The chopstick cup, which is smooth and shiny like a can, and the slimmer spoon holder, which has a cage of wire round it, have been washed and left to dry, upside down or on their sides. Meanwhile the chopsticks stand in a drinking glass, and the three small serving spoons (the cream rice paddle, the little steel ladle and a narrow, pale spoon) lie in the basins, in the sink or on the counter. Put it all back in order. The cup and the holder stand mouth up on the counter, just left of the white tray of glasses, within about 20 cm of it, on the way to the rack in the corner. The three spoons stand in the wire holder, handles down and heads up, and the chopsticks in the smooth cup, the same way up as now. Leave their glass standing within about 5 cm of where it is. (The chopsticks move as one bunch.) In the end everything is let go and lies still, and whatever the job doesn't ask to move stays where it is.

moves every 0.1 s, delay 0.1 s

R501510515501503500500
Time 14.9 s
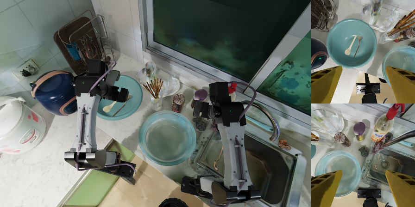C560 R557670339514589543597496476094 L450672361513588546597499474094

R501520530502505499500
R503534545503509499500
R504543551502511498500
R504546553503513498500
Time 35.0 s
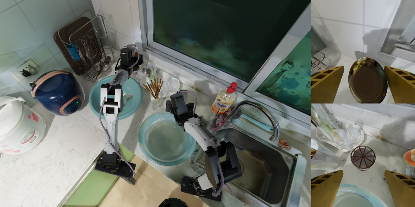C560 R531710374512568572599498486089 L462713468512536593599500487086

L497528497494499502500
L497528497494499502500
L497528497494499501500
L497528497494500501500
L497528497494500501500
L497528497494500501500
L498528497494500501500
R501508509 L499511498497501501500
R502515518 L500493500500502501500
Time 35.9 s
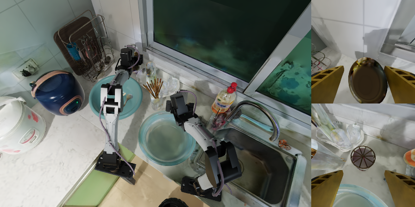C560 R531710374512568572599498486089 L462713468512536593599500487086

R503522525 L500486499
R504523527 L500479499
R507521528 L500473494
R507520528 L500466490
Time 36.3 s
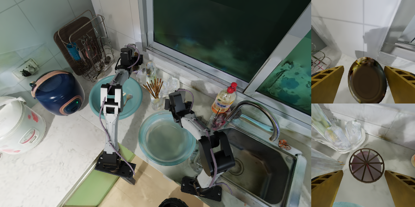C560 R530718382512569572599497486089 L462713467512538592599500487086

R505512518 L498459482503502500500
R504505509 L497452474504502500500
R503498505 L498444481507501498500
R503497505 L499433491511501498500
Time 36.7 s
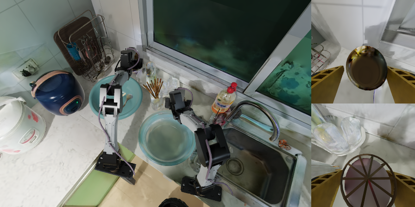C560 R531723386512569571599497486089 L461718462511545588599501486087

R504498504 L500432497512501497500
R503499502 L500440497510501497500
R502500501 L500445497510501497500
L500444498510501497500
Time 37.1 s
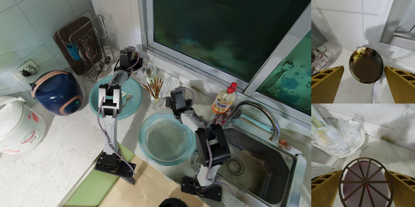C560 R531722387511569572599498486089 L461715461511544589599502487087

L500446498510501497500
L500456498508501498500
L500472499505501498500
L500488501503501498500
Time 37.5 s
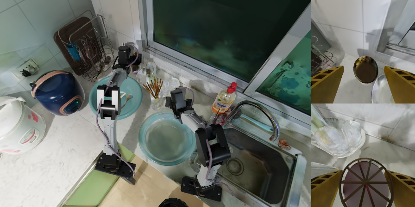C560 R531722387511569572599498487089 L461703460512538592599502487087

L501498502
L501501502
L501502501
L501502501
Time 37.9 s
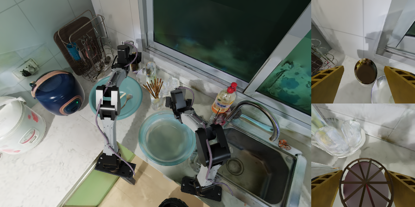C560 R531722387511568572599498487089 L461701460513536592599501486087

L500502501
L500502501
L500502501
L500502501
L500502501
L500502501
L500502501
L500502501
L500502501
L500502501
L500502501
R500501499500500499460 L490497497497501494500
R500500499500500500460 L480493492495503487500
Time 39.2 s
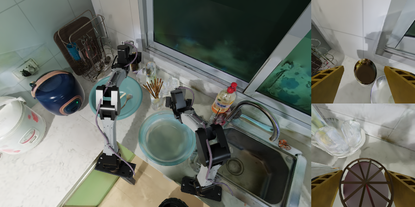C560 R531722387511568572599498487080 L461701460513536592599500486087

R500501499500500500460 L470482482492504478500
R500501499500500500460 L467467474491505472500
R500501499500500500460 L473446462492506468500
R500501499500500500460 L481427456495507465500
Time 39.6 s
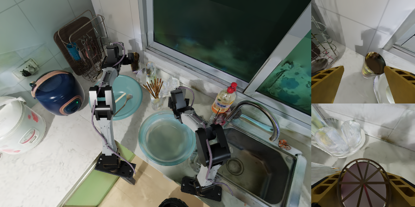C560 R531722388511568572599498486060 L448703456521545587597478488087

R500486499 L487418450496507464500
R500471499 L490421446494507464500
R501451504502501503490 L494426442493506464500
R501432510507501507490 L498428441493506464500
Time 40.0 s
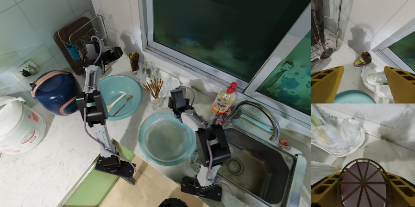C560 R532722386512572569599496487060 L439683442537543582583445492087

R501410525515503515490 L505430437492506465500
R500392536521504521490 L510433434491506466500
R496387544525505528490 L518436433490506468500
R492392544526505532490 L523441432490506469500
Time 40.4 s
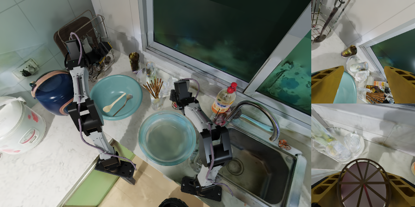C560 R534707393507570571598507483060 L436663424551536578559419499087

R482406542524504535490 L532450433489506471500
R475419541522503537490 L537461433487506472500
R465434536518501539490 L540478442484506475500
R459444528515500540490 L540490451484506478500
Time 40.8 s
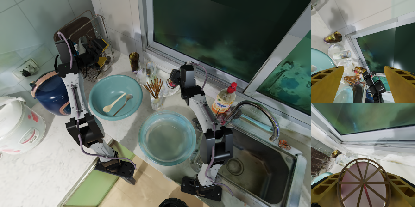C560 R531682406494550586590541483060 L443644404562527574536407504087

R451445517514499541490 L529501469487505484500
R443439508514498542490 L520507482490504490500
R434436497513495543490 L511509491493503494500
R431436491513494544490 L509510494495502496500
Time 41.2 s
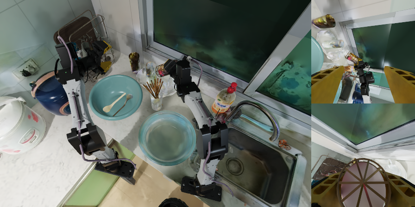C560 R520673413481535592568572487060 L449640396567525570523403512087

R433440486512494544490 L509510494496502497500
R435447482510494543490 L509509493496503498500
R437458480507494541490 L507503494
R440469479504495540490 L504499495
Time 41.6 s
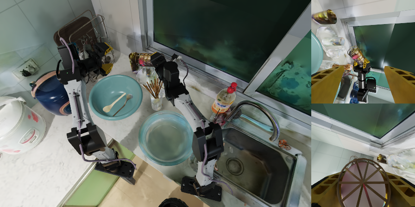C560 R498658410465508593533594504060 L450643395568526568520403516087

R449480481502496536490 L503498496
R457486483501497532490 L502499497
R476490490500499522490
R490492495499500513490 L500502501
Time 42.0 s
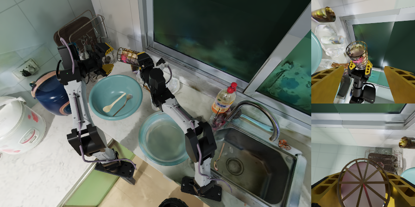C560 R480653404460491591500600510060 L451642394569525568520403515087

R500491497500501507490 L499503501
R502488497501501505490 L499502502
R501487496502501504490 L499502502
R500487496502500504490 L499502502
